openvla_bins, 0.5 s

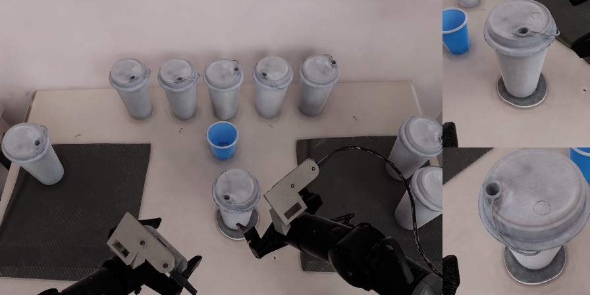R 74 117 728, -49 -12 86, 76 -54 36, 93. L -77 158 677, 58 -22 79, 73 56 -39, 93. Camera 848, -3 -51 -86

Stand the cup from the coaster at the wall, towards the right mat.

130 131 130 132 129 125 255 122 127 120 122 123 129 255
